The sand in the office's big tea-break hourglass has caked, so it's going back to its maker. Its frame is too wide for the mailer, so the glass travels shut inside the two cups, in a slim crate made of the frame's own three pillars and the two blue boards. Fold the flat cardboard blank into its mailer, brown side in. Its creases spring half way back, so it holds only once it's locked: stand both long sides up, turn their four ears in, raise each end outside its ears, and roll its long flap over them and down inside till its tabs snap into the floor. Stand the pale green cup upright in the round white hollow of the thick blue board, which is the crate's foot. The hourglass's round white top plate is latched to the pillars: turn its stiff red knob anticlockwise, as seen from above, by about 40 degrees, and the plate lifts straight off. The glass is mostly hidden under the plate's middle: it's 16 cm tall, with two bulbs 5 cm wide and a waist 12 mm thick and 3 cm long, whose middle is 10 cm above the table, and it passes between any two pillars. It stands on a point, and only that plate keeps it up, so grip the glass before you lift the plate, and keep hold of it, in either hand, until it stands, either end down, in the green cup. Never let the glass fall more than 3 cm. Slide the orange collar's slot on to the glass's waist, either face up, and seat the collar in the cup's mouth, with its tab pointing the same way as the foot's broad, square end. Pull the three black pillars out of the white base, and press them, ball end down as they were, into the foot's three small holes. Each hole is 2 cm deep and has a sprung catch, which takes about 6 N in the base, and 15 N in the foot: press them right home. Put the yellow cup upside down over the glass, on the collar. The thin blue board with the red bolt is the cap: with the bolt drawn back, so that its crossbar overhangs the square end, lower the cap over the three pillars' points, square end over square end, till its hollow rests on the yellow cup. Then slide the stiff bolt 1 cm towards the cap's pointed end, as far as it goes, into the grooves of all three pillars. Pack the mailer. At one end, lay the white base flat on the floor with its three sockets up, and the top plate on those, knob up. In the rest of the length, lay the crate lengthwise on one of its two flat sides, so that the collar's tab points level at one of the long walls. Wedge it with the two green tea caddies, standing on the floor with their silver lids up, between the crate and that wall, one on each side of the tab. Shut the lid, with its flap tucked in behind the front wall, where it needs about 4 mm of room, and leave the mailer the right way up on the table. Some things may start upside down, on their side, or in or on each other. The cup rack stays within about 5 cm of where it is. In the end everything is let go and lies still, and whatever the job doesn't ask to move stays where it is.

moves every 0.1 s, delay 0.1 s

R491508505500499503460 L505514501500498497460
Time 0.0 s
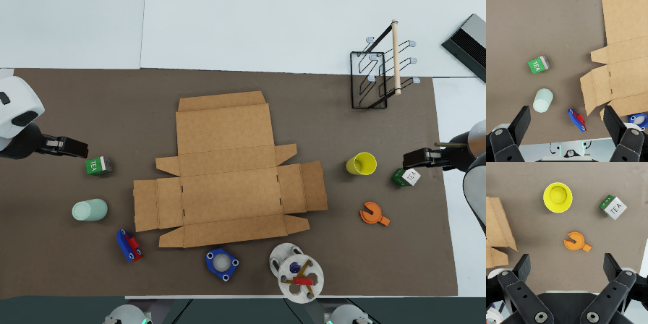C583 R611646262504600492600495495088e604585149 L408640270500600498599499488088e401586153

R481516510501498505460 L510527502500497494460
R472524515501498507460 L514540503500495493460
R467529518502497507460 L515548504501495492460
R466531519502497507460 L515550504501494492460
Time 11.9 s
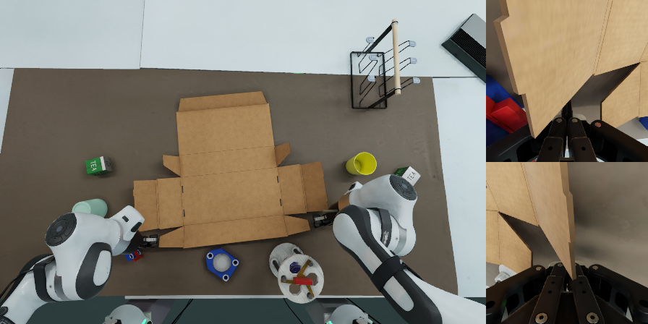C583 R568719221470590468595532500000e600585149 L431718206523594474597481515001e402583130

hold
R501499498
R501499498
R500499498
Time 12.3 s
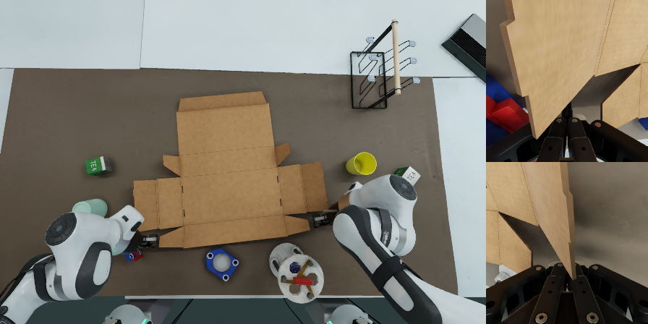C583 R568719221470590468595532500000e600585149 L431718206523594474597481516001e402583130

R500499498
R486498496 L514499501500499495500
R471497493 L529498503500497489500
R468497492 L533498503500496487500
R465486499 L535488510500497489500
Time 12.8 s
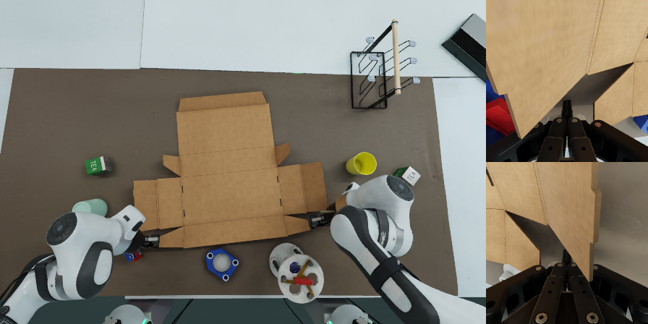C583 R563718219469589467594533501000e599585149 L436717206528592473595476518001e401583130

R466476508501502498500 L534478517501498491500
R468468514501503498500 L533470522501499493500
R470464515 L533467523501498494500
R473468511 L532472519500498496500
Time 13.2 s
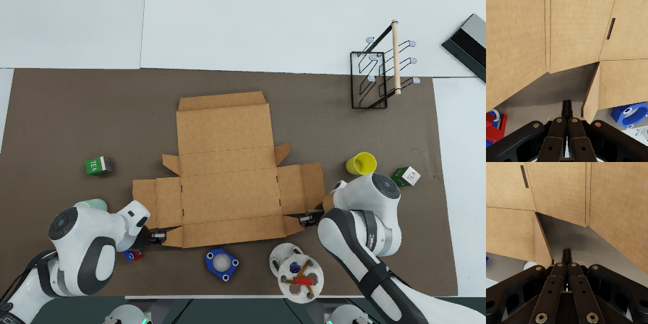C583 R553712222470589467595533501000e597585148 L443711211532591474594472518001e401583131

R475474508 L530478515500498496500
R481483504 L527487509500499497500
R484489501 L523493506500499497500
R490493499 L518497503500499497500
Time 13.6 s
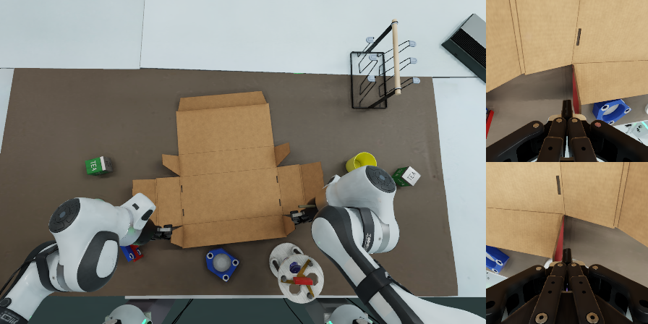C583 R547706225469590468595533501000e597585148 L448705215532591474594472518001e402583132

R494495499 L514498501500499496500
R497489499 L511491501500498496500
R497483499 L510484500500498496500
R498473499 L510474500500498496500
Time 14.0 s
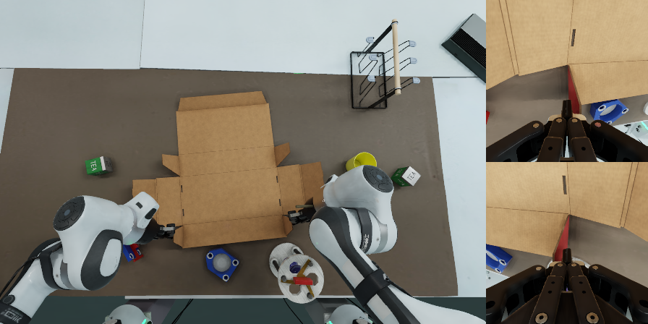C583 R546705225469589467595533501000e597585147 L450705215532591474594472518001e402583133

R499465499 L509466500500498497500
R494461507503501496540 L510463505500492495536
R489461516506501493540 L511463509501487494536
R488468518507501492540 L509468509501485493535
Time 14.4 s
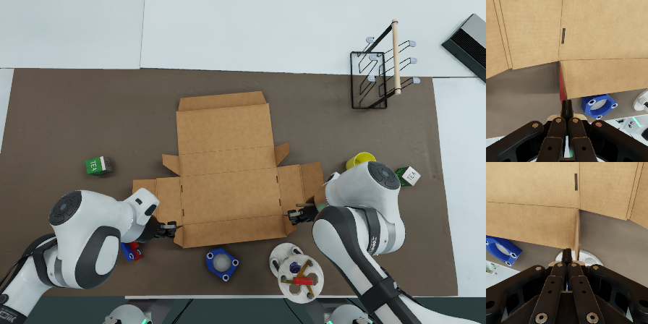C583 R543695227469590469594533501014e597584145 L452698218534590474593471523014e402583132

R484486523507500490540 L514472505501484492522
R482503528507500489533 L519476503500483491511
R480515533507500489520 L522477502501482491500
R477527538508500490507 L525481500501481491500
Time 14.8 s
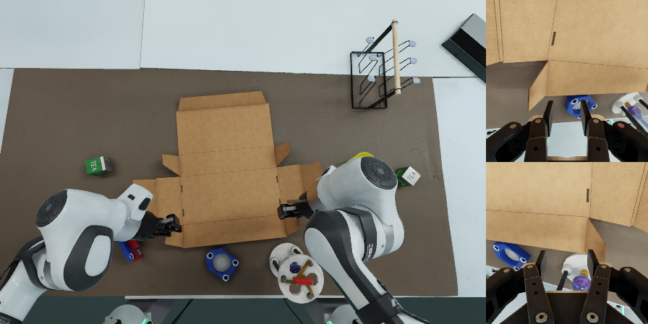C583 R538691233475594475596527504059e595585147 L456692220543588477587468538036e401583130

R476535540508500490500 L528485497502481492500
R476537539508500490500 L529490493502481493500
R477539537508500490500 L528495489503481493500
R478539535508500491500 L527499486503481493500
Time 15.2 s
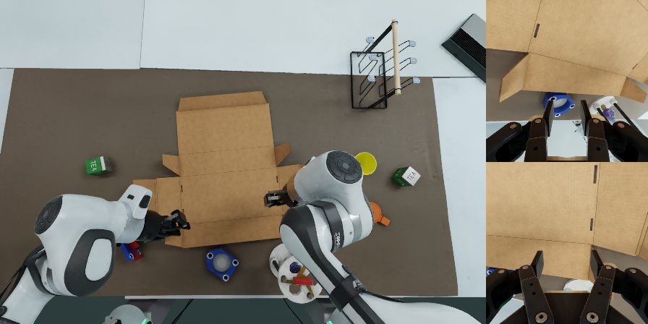C583 R531701242483597481598519507060e591588156 L465690221551584483577464552036e401583128

R479538533509500491500 L524500485503481493500
R482541530510500491500 L523503482502479493500
R483543528511500491500 L524505481502476493500
R487533521509501493500 L516504483502480494500
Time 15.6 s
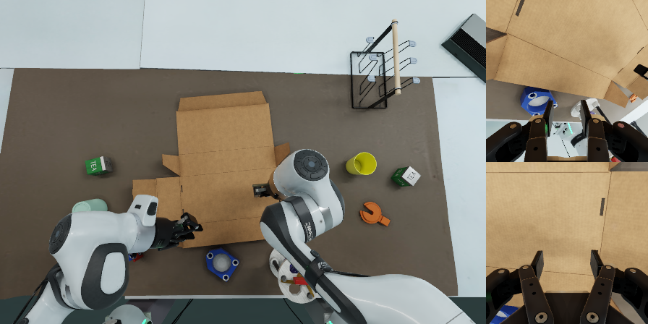C583 R527713249491599488599510510060e587593164 L474692219558581492564460566036e401583125

R491530517510501492500 L515507481502479495500
R495527515511500491500 L515509482502477494500
R497518513509500493500 L516514481502474493500
R497510509507501496500 L515518478501473493500
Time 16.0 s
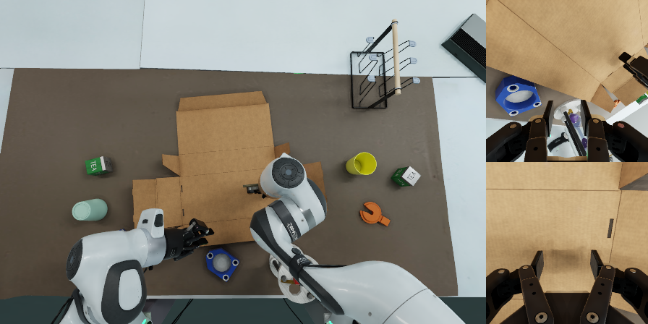C583 R524722252498600495599503511060e583596169 L483695215564577503546458578036e401583122

R499504508505501498500 L510521479501474494500
R501500508505501498500 L504522483501476495500
R501500508504501498500 L498520488502481497500
R500500507504501498500 L494521493501483498500
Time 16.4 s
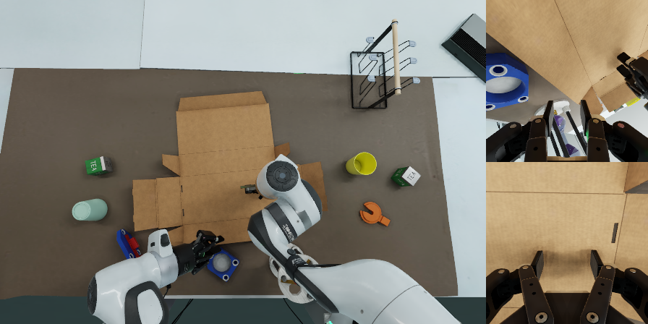C583 R524723252499600497599501511060e582597169 L490700208568571517523457587036e402584121

R499500505503501499500 L492521497501484499500
R499501502 L491521498501485500500
L491520499501487501500
L492515501501490501500
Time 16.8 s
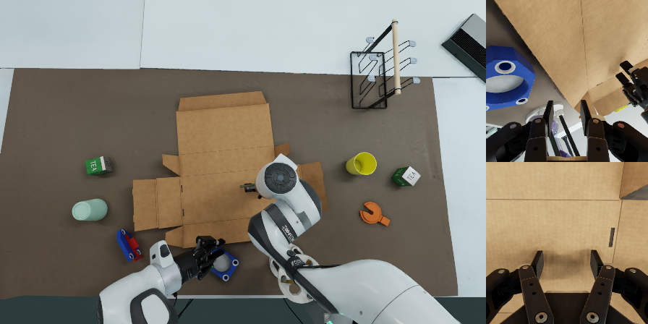C583 R524722254500600500599500510060e582597169 L490705206568569525509458590036e404584122

L491513504501489501500
L489513506501486500500
L488514506501485500500
L488514505501486500500
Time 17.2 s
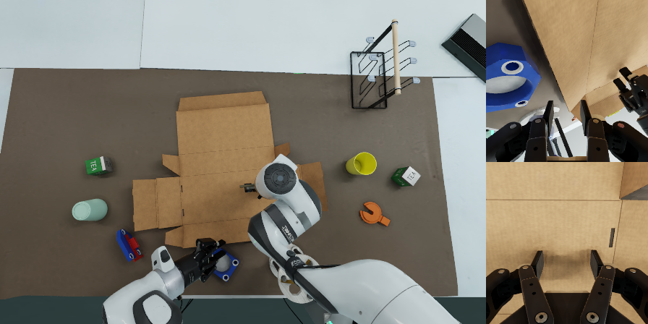C583 R524723254500600500599500510060e582597169 L491707206568567532499458591036e406584123

L488512504500490502500
L488509505501493503500
L488507505501495504500
L488506504501496504500
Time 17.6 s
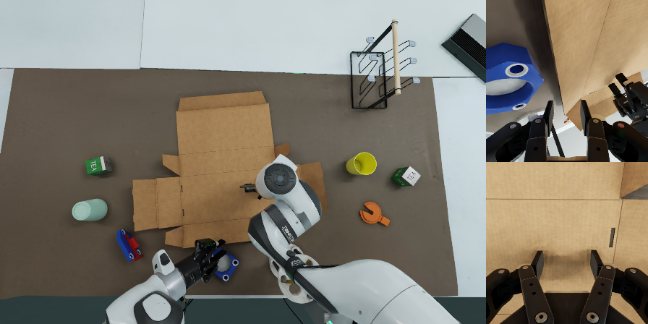C583 R524723254500600500599500510060e582597169 L491708206567566535493459591036e408584124

L488506503501496504500
L488507503501496504500
L490505502501497503500
L494504502
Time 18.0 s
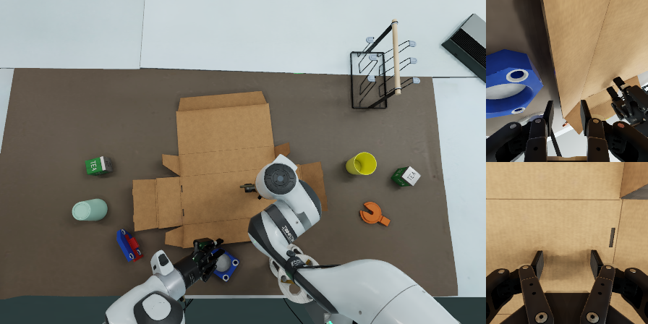C583 R524723254500600500599500510060e582597169 L489710207564567537492458591036e408584124

L497502501
hold
hold
hold
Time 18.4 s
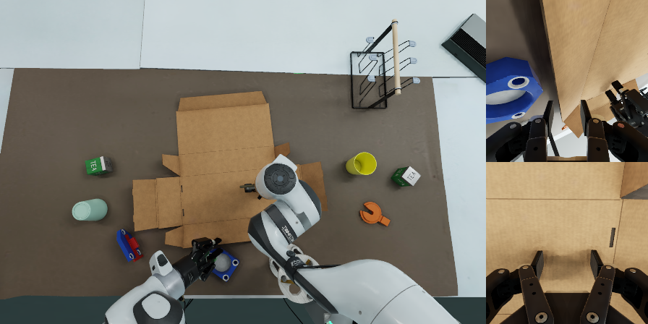C583 R524723254500600500599500510060e582597169 L488710207563568538491458590036e409584124

hold
R499502501 L499501499504500500500
R498505501 L498504499508501500500
R498507501 L498508501508501500500
R498509501 L498512504505501500500
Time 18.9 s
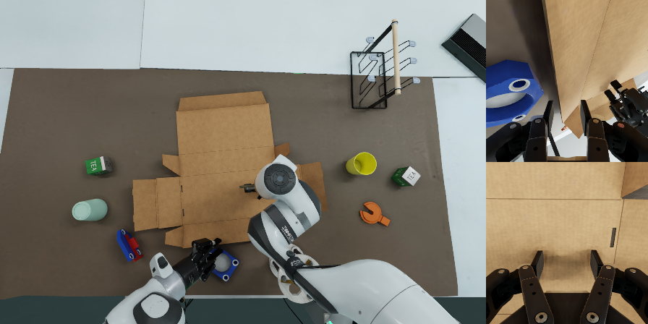C583 R524723253500600500599500510060e582597170 L488711207562566541492453588036e410584125

R499508501 L497516507
R499507501 L498520508
R501509499 L499519508
R503513496 L501517507
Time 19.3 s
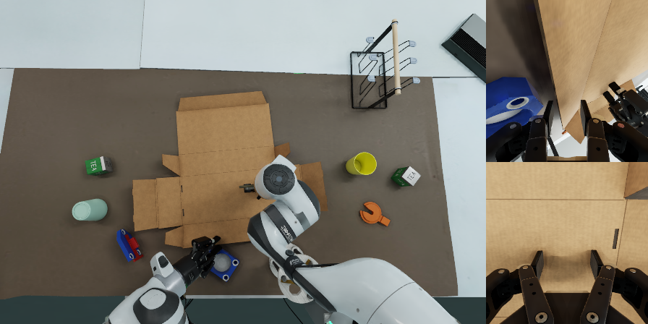C583 R524724254500600500599500510060e582597170 L487715209562566543492451587036e412584128

R503513496 L502513504
R503513496 L503509502
R503513496 L503504501
R503513496 L502502500
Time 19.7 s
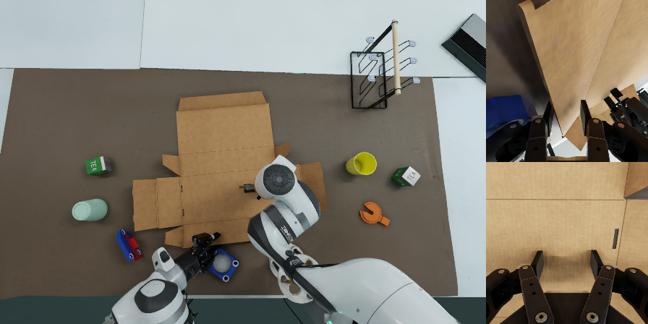C583 R524724254500600500600500510060e582597170 L487718211562566542492452587036e413584133

R503513496 L501499501
R503513496 L500497504
R503513496 L500493507498501498491
R503513496 L499489510496501498491e500500492
R503513496 L498486513493501498483e498499492
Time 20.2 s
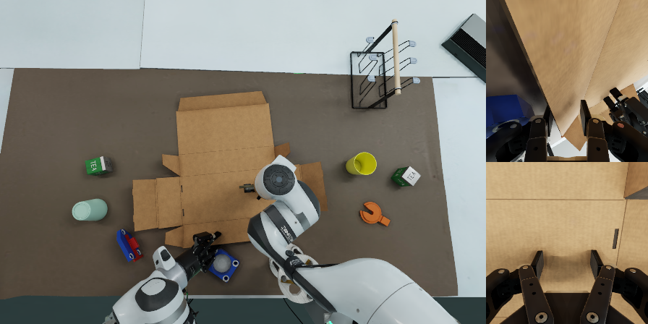C583 R524724254500600500600500510060e582597170 L487718212563566541492453588028e413584134

R503513496 L497483515491501498490
R503513495 L497483514493500499491
R503513495 L497483514494500499492
R503513494 L497485511495500499493
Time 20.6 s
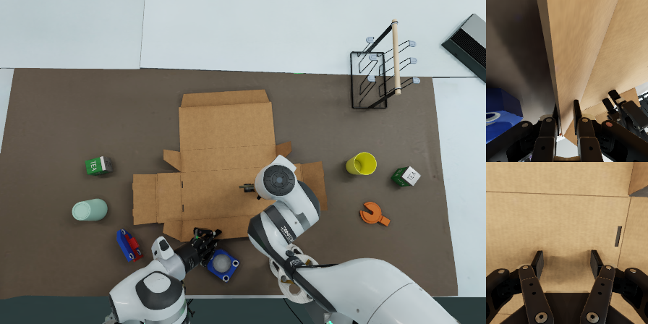C583 R524724254499600501599500510060e582597170 L487715216564569535492461592018e413584134

R503513494 L497487510495500499494
R503513494 L497490507494500499500
R503513494 L497493504494501500500
R503513494 L497493505494501499500
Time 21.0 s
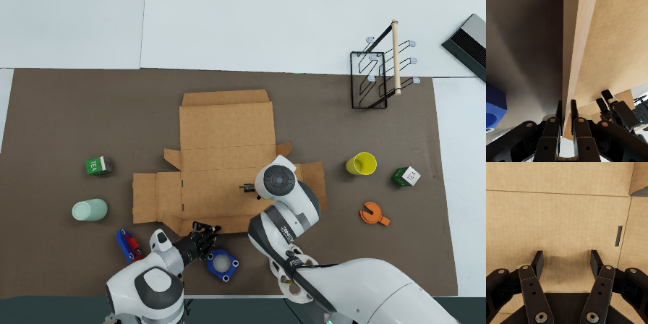C583 R524724254499600501599500510060e582597170 L487712219564570532491465593012e412584134

R503513494 L498493504495501499500
R503513494 L499495502496501499500
R503513494 L499496499497501499500
R503513494 L500497497
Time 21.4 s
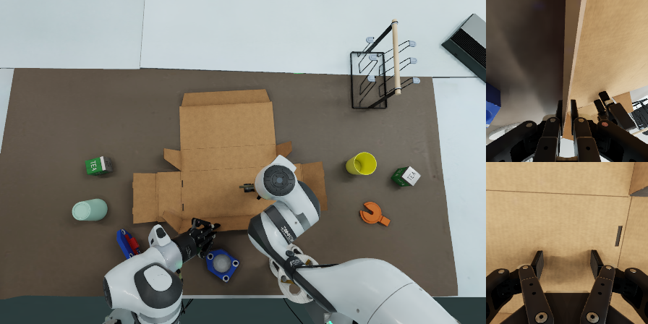C583 R524724254499600501599500510060e582597170 L486711221564571531490468594012e412584135

R503513494 L500497497
R503513494 L500497497498502499489
R503513494 L500498497499502499489
R503513494 L500498496499501499489
